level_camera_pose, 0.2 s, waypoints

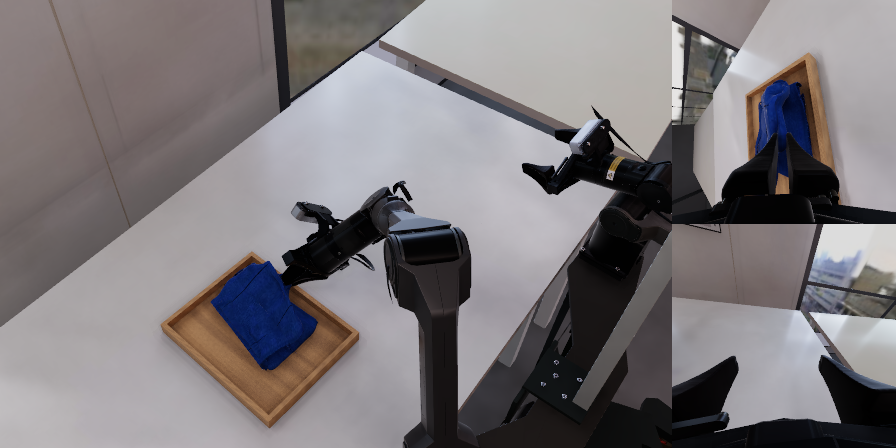R 387 856 920, -67 29 68, 68 -12 72, 99. L -81 947 695, -73 67 -13, 55 69 47, 10. Camera 1018, 0 75 66, 100 0 0
R597714480433529568568488572099 L480737424427567487555569547010

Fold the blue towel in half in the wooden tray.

L480737423427567486555569547008
